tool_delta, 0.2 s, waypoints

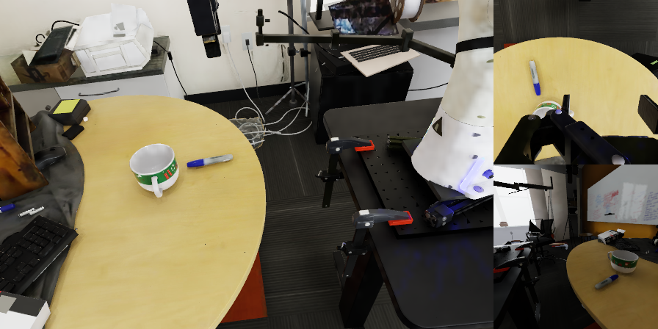R -69 213 492, 6 100 2, 5 1 -100, 75. Camera 643, -6 70 71, 100 9 0

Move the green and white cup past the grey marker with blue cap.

R417479549499500518497
